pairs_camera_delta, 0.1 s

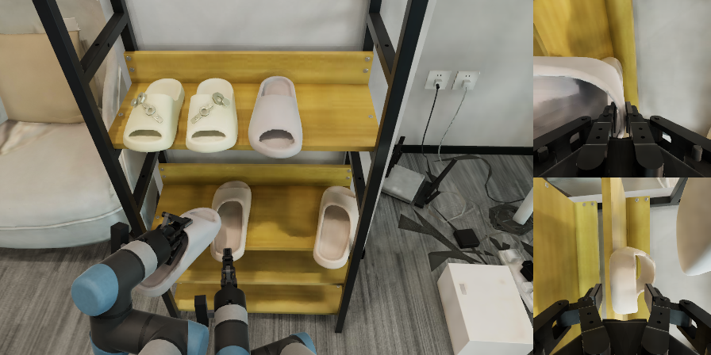R -100 217 1041, -11 -61 78, 1 -79 -62, 51. L -191 114 938, 37 -29 88, 12 -93 -36, 10. Camera 1401, -1 -69 -72

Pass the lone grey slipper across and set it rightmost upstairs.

R: position x=+3 y=+13 z=-20 rotation rx=+0.1 ry=-0.3 rz=-0.4 grip=-1 | L: position x=+6 y=+7 z=-11 rotation rx=+0.4 ry=+2.7 rz=+2.6 grip=-10
